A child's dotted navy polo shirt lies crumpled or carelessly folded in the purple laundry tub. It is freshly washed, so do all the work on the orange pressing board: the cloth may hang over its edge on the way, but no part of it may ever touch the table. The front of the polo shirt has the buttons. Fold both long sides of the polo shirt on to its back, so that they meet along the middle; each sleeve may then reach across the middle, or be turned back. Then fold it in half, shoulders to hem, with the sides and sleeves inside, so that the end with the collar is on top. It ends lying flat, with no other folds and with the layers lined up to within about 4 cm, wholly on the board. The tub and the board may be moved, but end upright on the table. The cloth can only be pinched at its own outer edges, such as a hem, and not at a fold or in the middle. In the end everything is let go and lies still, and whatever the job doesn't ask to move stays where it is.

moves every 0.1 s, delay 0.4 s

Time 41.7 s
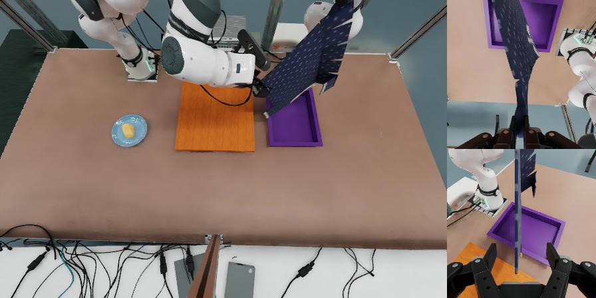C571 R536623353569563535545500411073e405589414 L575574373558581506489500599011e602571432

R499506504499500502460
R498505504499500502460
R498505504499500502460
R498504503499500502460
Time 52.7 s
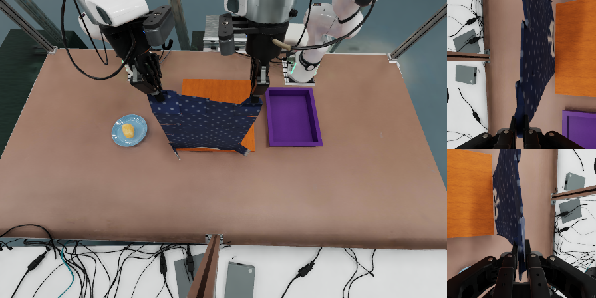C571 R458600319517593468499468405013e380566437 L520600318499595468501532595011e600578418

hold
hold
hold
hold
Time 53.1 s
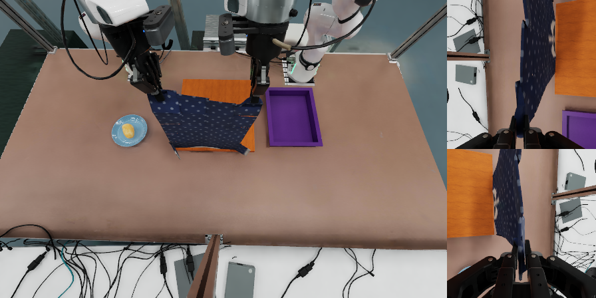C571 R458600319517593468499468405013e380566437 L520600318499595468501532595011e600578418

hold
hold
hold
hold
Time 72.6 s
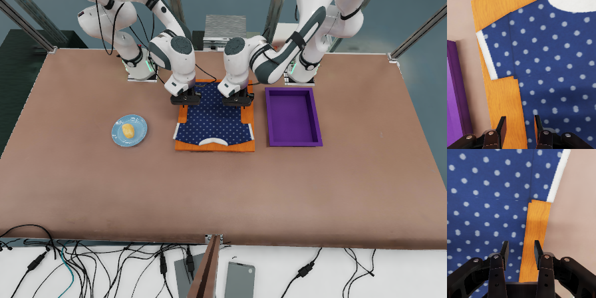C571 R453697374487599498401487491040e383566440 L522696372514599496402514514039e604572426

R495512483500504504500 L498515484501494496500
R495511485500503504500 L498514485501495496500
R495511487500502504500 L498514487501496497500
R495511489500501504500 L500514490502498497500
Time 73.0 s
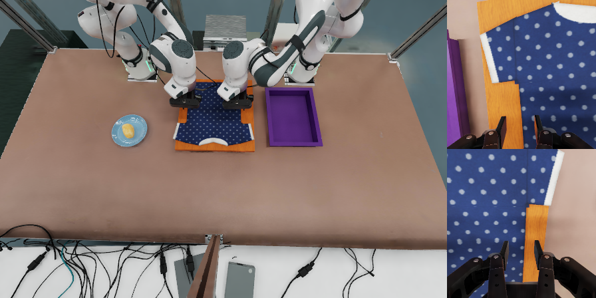C571 R454697371486599500401486498040e385567438 L521696369514599498401514506039e603574424

R495511490500500503500 L501514491502498496500
R494510490500500503500 L501513492502499496500
R494510491500499503500 L501513492502499496500
R495509492 L499513493502499498500
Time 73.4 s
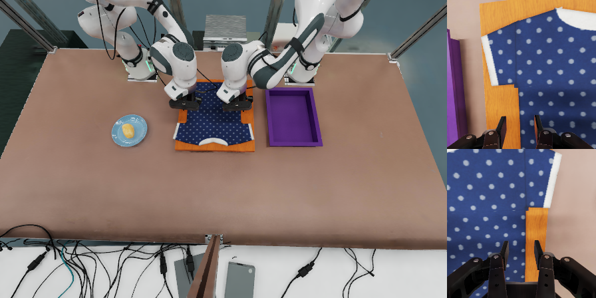C571 R454697370485599500401485502040e385568436 L520696367515599498401515503039e602575422

R498507495 L498512496
R500504497 L499510499
L501506500
R500498501 L501501501
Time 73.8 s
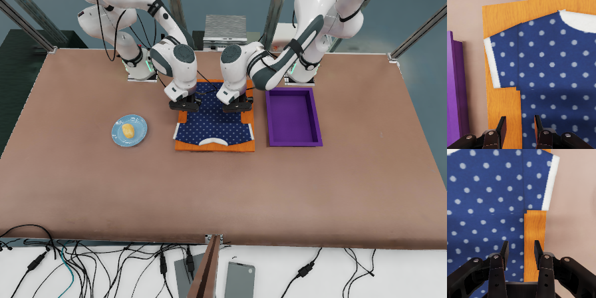C571 R453698368484599500401484502040e386569435 L521697366517599498401517502039e602576421

R500497501 L502497501
R499497502 L502496501
R499498502 L503496501
R499498502 L503496501
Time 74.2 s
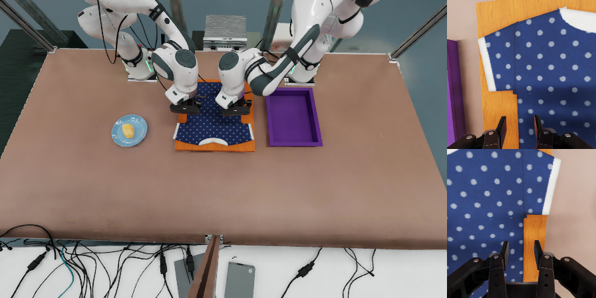C571 R452700367483598501402483501040e387570432 L520700365517598500402517502039e601578417

R499498502 L503496501
R499498502 L503496501
R499498502 L503497501
R499498502 L503498501
R499498502 L503500502
R499499502 L503501502
R498499502 L503502503
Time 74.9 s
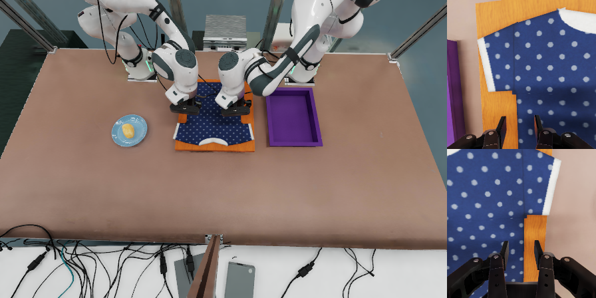C571 R453700367483598501402483502040e387570432 L520700365517599500401517502039e601578417

R498500502 L502502502
R498501502
R499501501
hold
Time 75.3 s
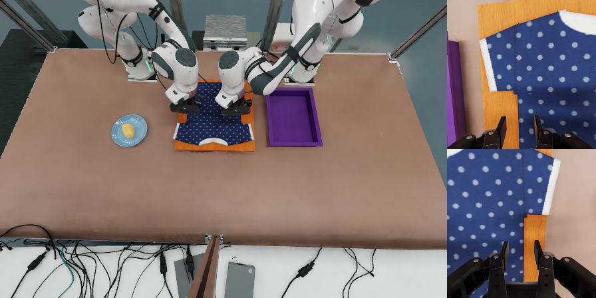C571 R453699367483598500402483501040e387570433 L520699365517598500402517502039e601578417

hold
hold
hold
hold
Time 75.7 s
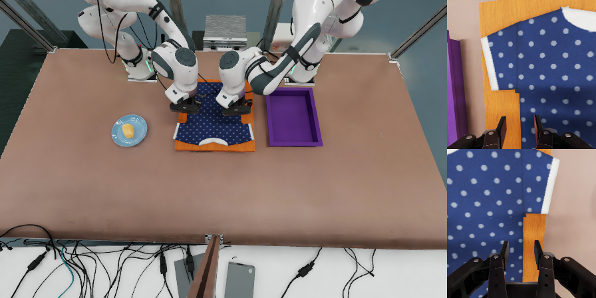C571 R452699367482598500402482501040e387569433 L521700365518598500402518502039e601577418

hold
hold
R500504500 L501504500
R499508500 L502507500
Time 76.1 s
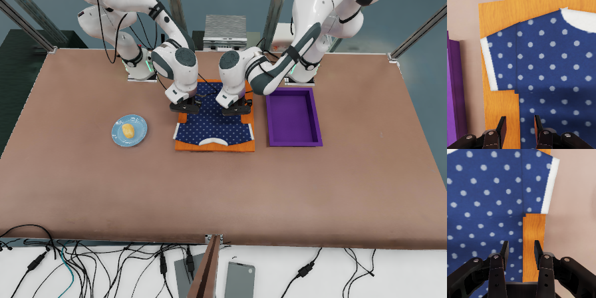C571 R452699367482598500402482501040e387569433 L521700365517598500402517502039e601577418

R497517500 L504516500
R496524499 L505522500
R497523498 L505522499
R498525497 L504523498
R499524496 L502522497
R500523495 L500522496
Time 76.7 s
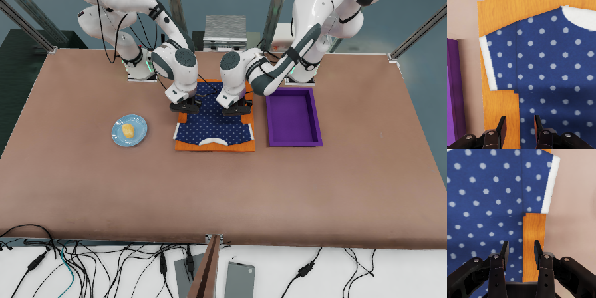C571 R452700368483598500402483501040e387569433 L521701366517599500401517502039e601577418

R501521495 L498521496
R501517495 L497517496
R502516495 L496517497
R501515495 L496516497
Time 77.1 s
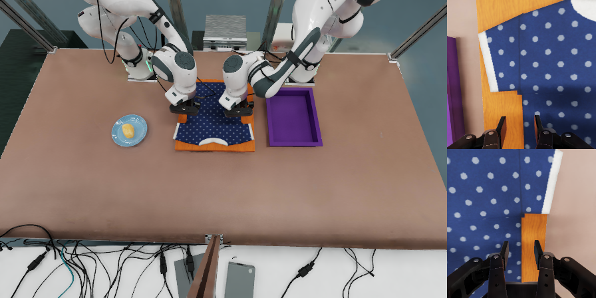C571 R450706369483598500402483501040e387570432 L524706366517599499401517502039e601578417

R501516496 L496517497
R501516496 L496517497
R501516496 L496516497
R502513496 L495514497
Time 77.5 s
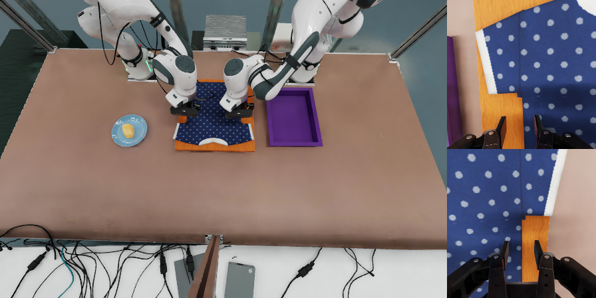C571 R450708368483598500402483501040e388571430 L524708366517599500401517502039e601578416

R502511495 L495512497
R502510495 L495510497
R502509495 L495510497
R502509495500500500460 L495509497500499499460
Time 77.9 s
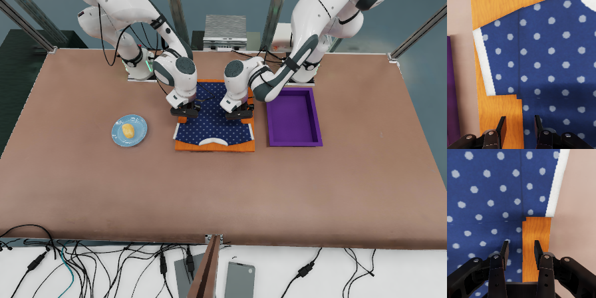C571 R450710369483598500402483501040e389572429 L524710366517599500401517502039e601579415

R502508496501501500460 L495509497500499499460
R502506497501501500462 L494506497500500499461
R501503498501500501478 L495503497500500499478
R503503498500500500489 L497502498500500499489
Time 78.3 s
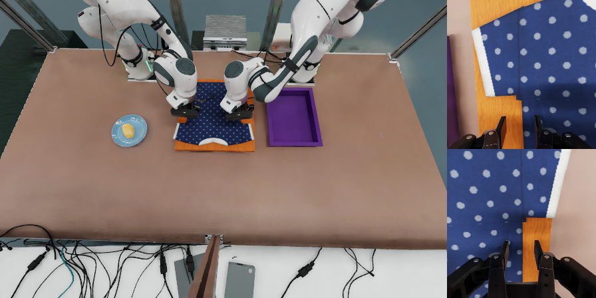C571 R450712368483598500402483501039e389572429 L524712366517599500401517502039e601580414

R504503498500500500489 L498502499501500500489
R504503498500500500489 L498502499501500500489
R504503499 L498502499
R503503499 L498502499
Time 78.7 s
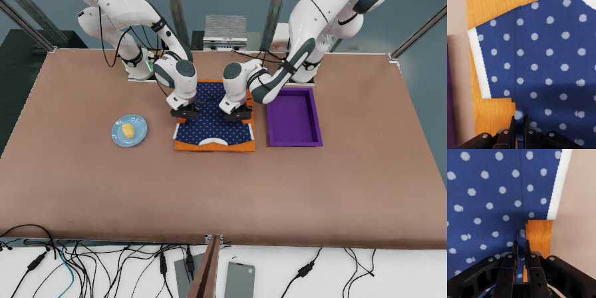C571 R450713368482598500402482502012e389573428 L524713366517598499402517502011e600581414

R503503499 L498502499
R503503499 L498502499
R503503499 L498502499
R503503499 L499502499
R503503499 L499502499
R503502499 L499502499
R503502499 L499502499
R503502499 L499502499
R503502499 L499502500
R503502499 L499502500
R503499499501500499490 L499498500501500501490
R504495499501500498490 L498494500501500502490
R505484499500500496490 L497484500501500504490
R507474499500500493490 L495474500501500507490
R511461501501500491490 L492461501501500509490
R512449503501500489490 L491448503501500511490
R519443505501499488490 L485443504501501512490
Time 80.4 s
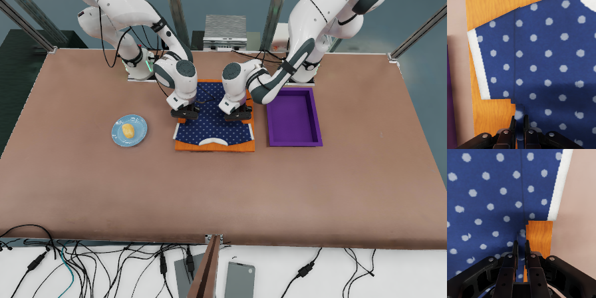C571 R450713367482598500402482502012e389573428 L523713365518598499402518502011e599581413

R524442506500499488490 L481443506501502511490
R529452508501498488490 L476452507501502511490
R531462509501498489490 L472463508501502511490
R524474508502498492490 L479475507502502509490
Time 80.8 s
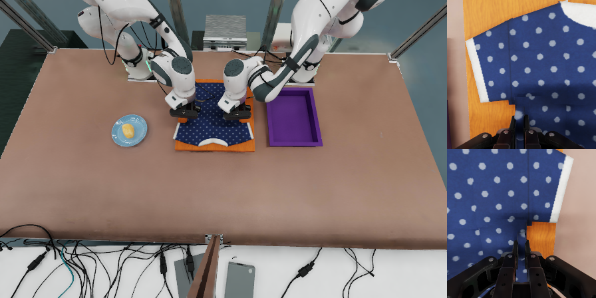C571 R454706365490599500401490503012e388571430 L519706364510600499400510500011e601579415

R523483507502499490490 L480484506502502511490
R522488506502499488490 L482488505502502512490
R521491505501498487490 L483490505502503513490
R518494505501498486490 L486494506502503514490
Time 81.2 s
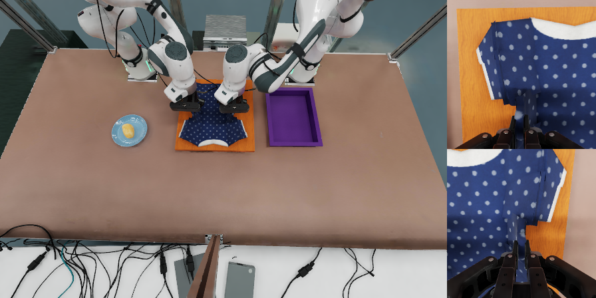C571 R462695365500600498400500503012e385568436 L511695364501600498400501500011e603576420

R514497506501498485490 L490498507502503515490
R511499506501499486490 L494500507502502514490
R506499506501499488490 L498500507502502512490
R506498506500499488490 L499500506502502512490
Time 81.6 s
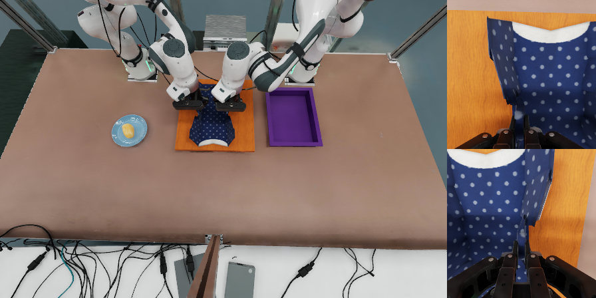C571 R470692365511599499401511503012e385568436 L503692364489599498401489500011e603575420

R507498506500498487490 L497499506501502513490
R506497506500498488490 L498499506501502512490
R504497506499499490490 L499499506500502510490
R505496507499499491490 L496496506500501510490
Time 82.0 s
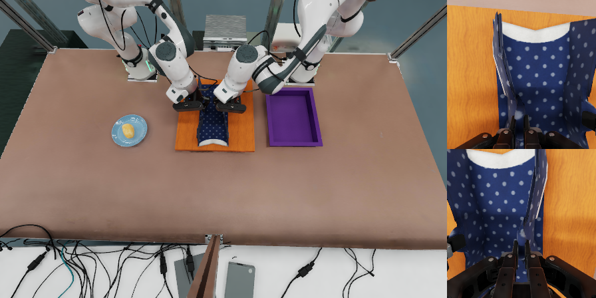C571 R474693365523597499403523503012e385568436 L499693364477597499403477500011e605575419

R506496510500499493490 L495495508500501508490
R507496513500499495490 L494495510500502507490
R508496513500499496490 L494495510500502505490
R508496514500499497490 L494495510500502505490
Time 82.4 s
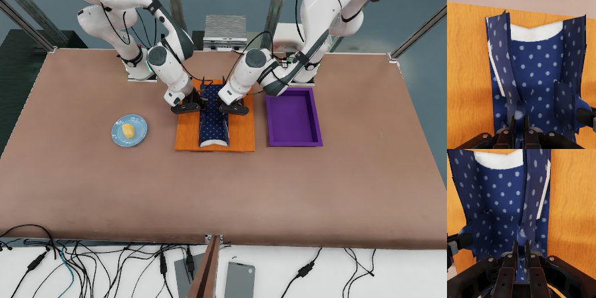C571 R475693364532595499405532503012e384568435 L499694364469595500405469500011e607575418

R508496513500499497515 L494496510500502505515
R507496513500499497515 L494496510500502505515
R507496513500499497515 L494496510500501504515
R505497512500499497505 L498498510501502503506
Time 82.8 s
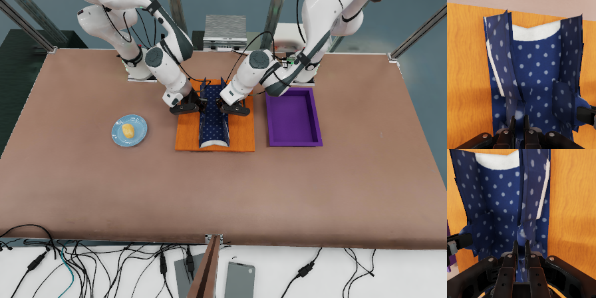C571 R474693364535594499406535503012e384568435 L499694363466594500406466500011e608575418

R501497508 L504499505
R498497505 L506499500
R496496503 L507498497
R496495501 L505497498
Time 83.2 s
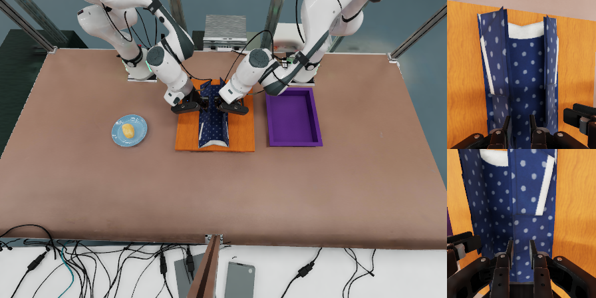C571 R476693365536593499407536503027e384568436 L496693365463593500407463501026e608575418

R496494501 L503497500
R497495501 L502497501
R498496502 L502498502
R499498502 L502498501
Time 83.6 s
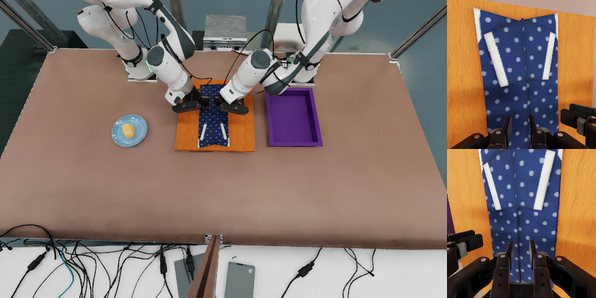C571 R477694367538593500407538502026e384568436 L497693366462593501407462502026e608575418

L503498501
L502498500
L502499500
hold
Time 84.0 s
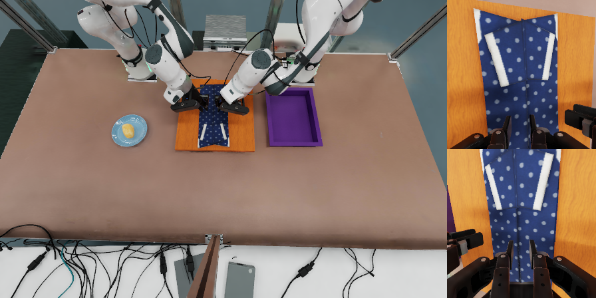C571 R476692367538593498407538502026e383567437 L497693366462592502408462502026e608575418

hold
hold
hold
hold
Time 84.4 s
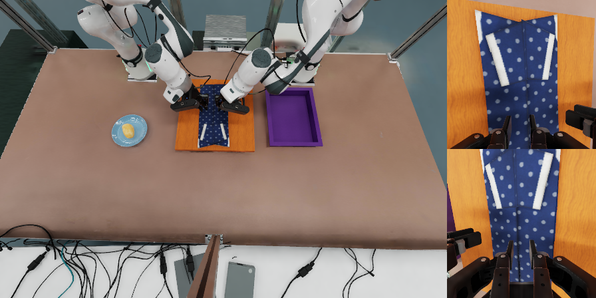C571 R476692367538593498407538502026e383567438 L497692366462593501407462502026e608574419

R501501499
R502501499
R502501499
R502501499
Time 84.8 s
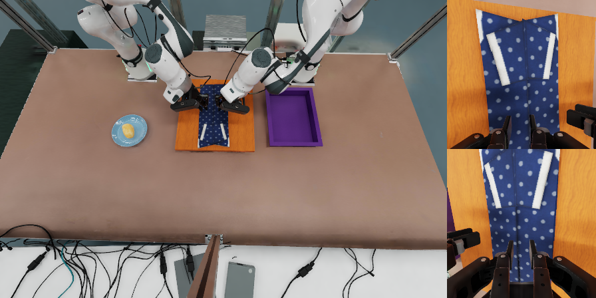C571 R476692367538593499407538502026e383567438 L497693366463593501407463502026e608574419

R502501499
R502501499
R502501499
R502501499
R502501499
R502501499
R502500499
R501500499
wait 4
R499500498500498500500 L500499498499501500500
R498499496499497500500 L501498496499503501500
R496498491497492500500 L504498492497507501500
R493498487495488499500 L507497489495511501500
R489497481493483499500 L512496483493516502500
R487496477492479498500 L515495478492520502500
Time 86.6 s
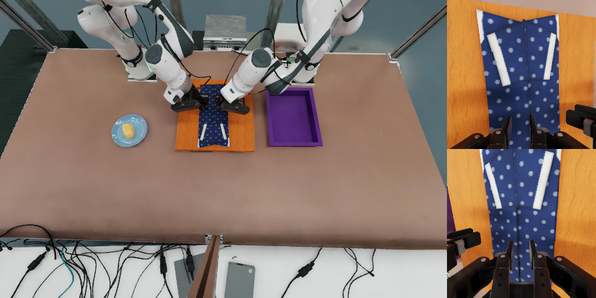C571 R476692367538593499407538502026e383567437 L498693366463593501407463502026e608574419

R486495475491476498500 L517494476491523503500
R487495474491475498500 L517493475490524503500
R487495473490474498506 L516494476490525504505
R488495474490474497506 L514494477491526504505
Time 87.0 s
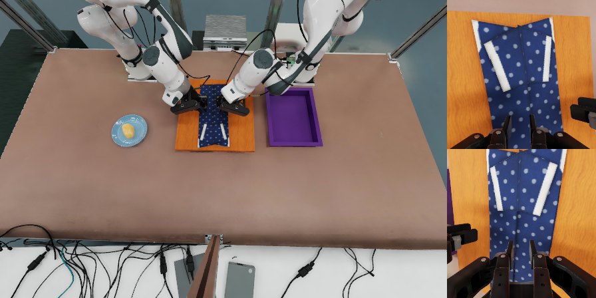C571 R475691363538592499408538490026e383567437 L499692363462593500408462512026e609574419

R490496475490474497506 L512496478491526504506
R491498476490474497500 L509498478491526504500
R494500477489474497500 L505501478490526504500
R496502478489475497500 L502504478490527504500
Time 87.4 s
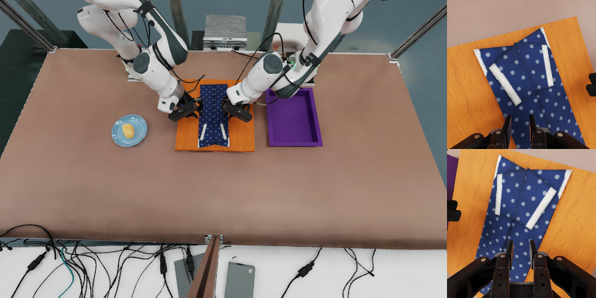C571 R470690356540592500414538464029e381568434 L505690355461592499414464536029e613574418

R498505480489475497500 L499507478490527505500
R500507481488475497500 L497509478490526505500
R502508482488474496500 L496510478489526506500
R503508481488474496500 L495510478489526506500
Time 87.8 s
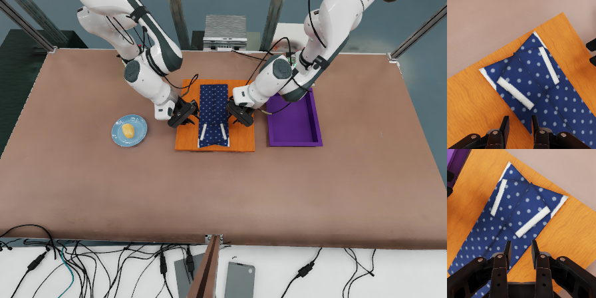C571 R467689348542591501428534440032e380569431 L510688349459591499426468559032e617574416

R503508480488475496500 L494509478488526506500
R502508480488475496500 L493508477488526507500
R502508480487475496500 L493507476488526507500
R502508480487475496500 L493507476488526507500
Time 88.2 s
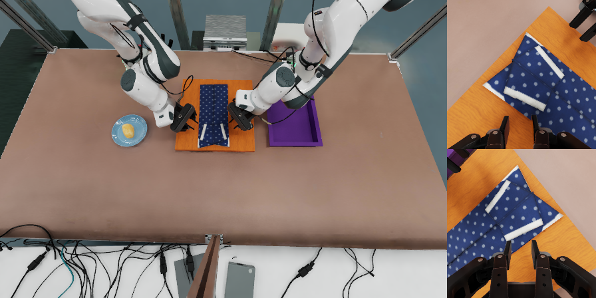C571 R466690342544590501446528421032e380571426 L511691344458591499443474578032e619578410

R502508480487475496500 L494507476488525507500
R502508480487475496500 L493506476488525508500
R502509480487475497500 L493506477488525508500
R502509481487475497500 L493506477488525508500
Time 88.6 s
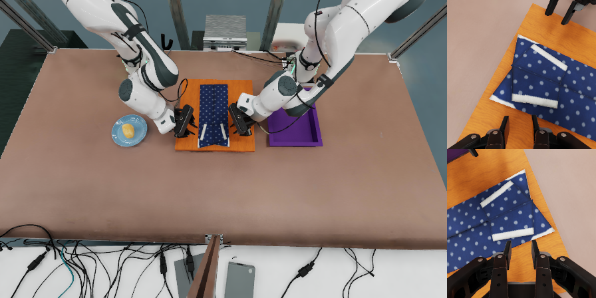C571 R465693337547588502465520408032e379573421 L512693339457590500462482591032e622581405

R502507486491481498500 L493503482491519507500
R501506488492482499500 L493503484492517507500
R500505490492484499500 L494501486493515506500
R500504490492484499500 L494501486493515506500
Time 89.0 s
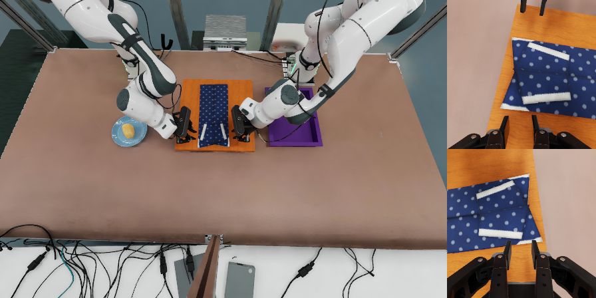C571 R465695332550587502489509401032e378577415 L512696333454589500485492598032e625586399

R500504493493487500500 L495500488495512505500
R500504493494487500500e499506493 L495500489495512505500
R500504494494487500500 L496500489495512505500
R500504494494488500500 L496500490495512505500
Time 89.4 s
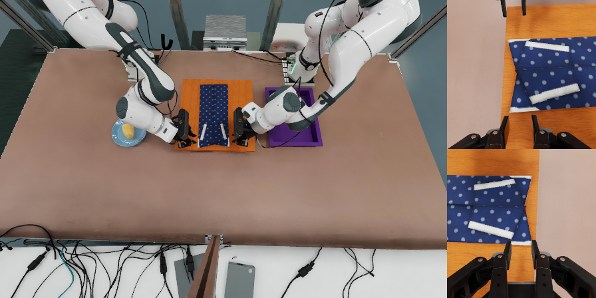C571 R465697327552585504507500400032e376580410 L512698329452588501503501600032e627591395

R499504494495490500500 L497500490496510505500
R498505495495491501500 L497500491496509505500
R497504497496493501500 L496499493497507504500
R497504498497494502500 L496498495498505504500
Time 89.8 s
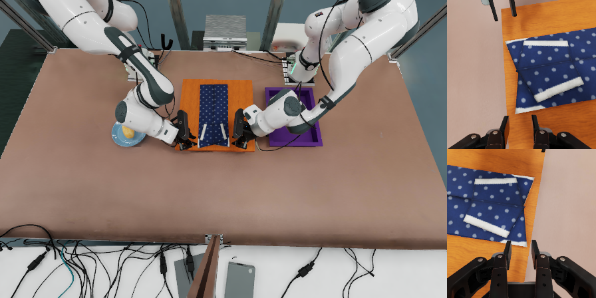C571 R466697325553585505517495402032e376582408 L512699326451587502513505599032e628594393

R497503499498496502500 L496497496498504504500
R497503499498496502500 L496497496499504504500
R497503500498496502500 L496497496499503504500
R497503500498496502500 L497498497499502503500
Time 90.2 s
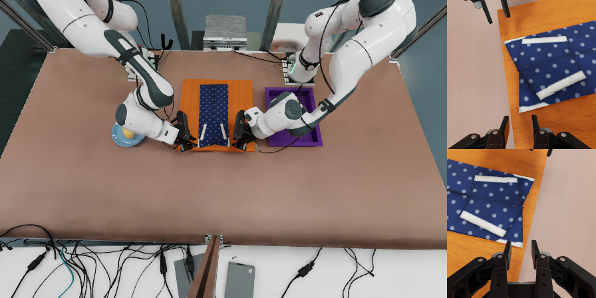C571 R466698324553584505523491403032e376583406 L512699325450587502518508598032e629596391

R497502500499497501500 L498499498
R498501500
hold
hold
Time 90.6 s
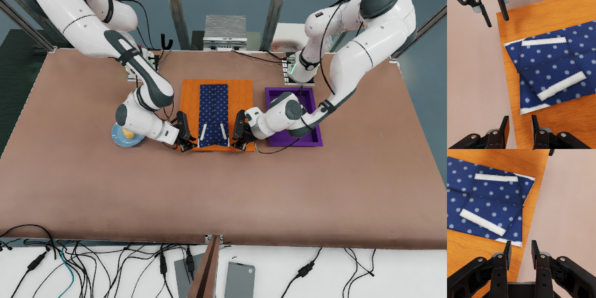C571 R466698323553585505524491403032e375583406 L512699325450586502520509597032e630596391

hold
hold
hold
hold
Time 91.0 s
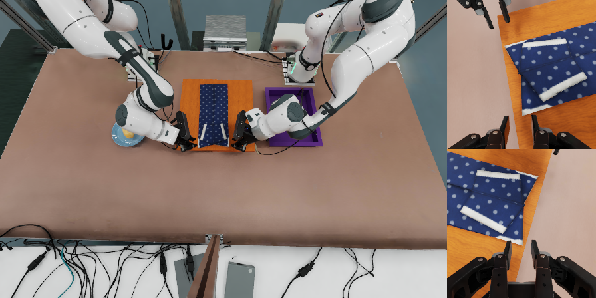C571 R465699323552585506527490404032e375583406 L511699324447585503521510597032e632599389

hold
R503503501 L498504500
R506507501 L495508501
R513516502 L486517502
R518522503 L480524502
R519521501 L480522501
R519521500 L480522500
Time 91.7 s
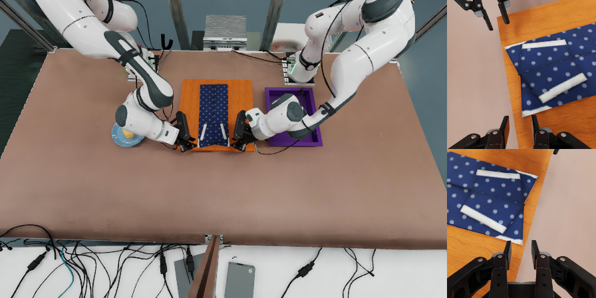C571 R465699323552585506527490404032e375584406 L511699324447585503522510597032e631599389

R517519499 L482520498501498501500
R514517498 L485519496
R512514497499503501500 L486517496
R510512497499503501500 L489515496
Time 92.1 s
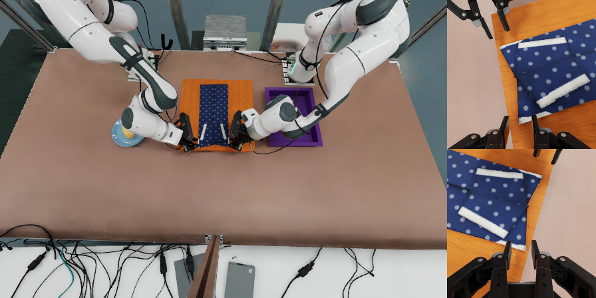C571 R468704325552585507528491404032e376586403 L507704326448586503523511597032e628600388

R508511497499503501500 L490514496
R506511497499503501500 L492513496
R505511497499503501500 L492513496
R504510497499503501500 L493512496
